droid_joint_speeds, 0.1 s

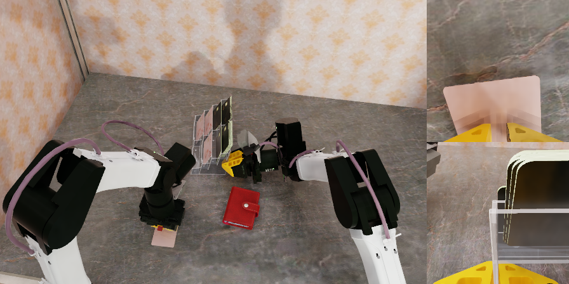R joints 25 147 98 14 -70 -34, 437 72 44, -14 97 -20, 99 15 1, 2. L joints -20 97 52 -42 0 -20, 255 192 13, 4 -1 -100, -6 -100 0, 10. Camera -193 -1 868, 64 11 -76, 17 -99 0

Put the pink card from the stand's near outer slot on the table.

[0.00, 0.00, 0.00, 0.00, 0.00, 0.00, 1.00, 0.01, -0.03, -0.04, 0.04, 0.01, -0.01, 0.88]
